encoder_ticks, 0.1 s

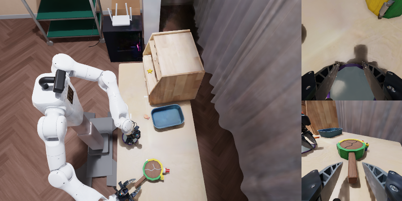R joints -97 -43 107 -52 29 -13 69, 400 -482 52, 75 54 -38, 58 -82 0, 51. L joints 28 -94 5 -67 -113 40 51, 413 -177 12, 29 -20 -94, -60 -80 -1, 57. Camera 472 -586 1431, 5 46 -89, 100 -9 1
946,1560,3268,1452,2379,1901,2829,51,2371,981,2108,1280,761,2503,2633,57

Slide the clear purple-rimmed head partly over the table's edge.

946,1560,3268,1452,2379,1901,2829,50,2367,1035,2128,1192,735,2476,2661,56
